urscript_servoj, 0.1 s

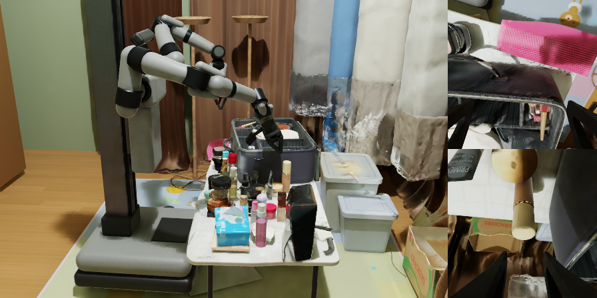R joints -79 16 -83 -73 -52 -31 -42, 529 13 189, 40 7 -91, -17 98 0, 35. L joints -34 124 -37 -127 -52 -60 -18, 240 409 263, 1 0 -100, -26 97 -1, 90. Camera 494 -1752 829, -10 93 -34, 99 11 0
servoj([-1.3845, 0.2859, -1.4528, -1.2669, -0.9107, -0.5482, -0.7362]) # right
rq_move(156) # right
servoj([-0.5926, 2.1686, -0.6468, -2.2108, -0.9155, -1.0485, -0.3087]) # left
rq_move(1) # left

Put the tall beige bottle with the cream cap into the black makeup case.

servoj([-1.3864, 0.2899, -1.4526, -1.2681, -0.9123, -0.5502, -0.7321]) # right
rq_move(153) # right
